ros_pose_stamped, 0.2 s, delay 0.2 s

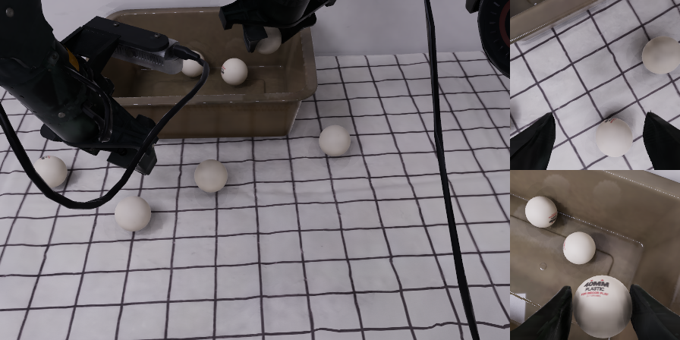R 538 -37 112, 47 22 -86, 40 -92 -2, 39. L 348 123 90, 31 -16 -94, -46 -89 0, 63. Camera -16 -33 443, 69 2 -73, 0 -100 -3
right_pose: {position: {x: 0.5378, y: -0.0365, z: 0.1116}, orientation: {x: -0.944, y: -0.192, z: -0.260, w: 0.064}}
right_gripper: {position: 0.0388}
left_pose: {position: {x: 0.3478, y: 0.1228, z: 0.0902}, orientation: {x: 0.956, y: -0.230, z: 0.174, w: 0.041}}
left_gripper: {position: 0.0630}

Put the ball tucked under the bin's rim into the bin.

right_pose: {position: {x: 0.5485, y: 0.0249, z: 0.0807}, orientation: {x: -0.923, y: -0.234, z: -0.295, w: 0.080}}
right_gripper: {position: 0.0341}
left_pose: {position: {x: 0.3204, y: 0.1258, z: 0.0762}, orientation: {x: 0.957, y: -0.236, z: 0.163, w: 0.043}}
left_gripper: {position: 0.0636}
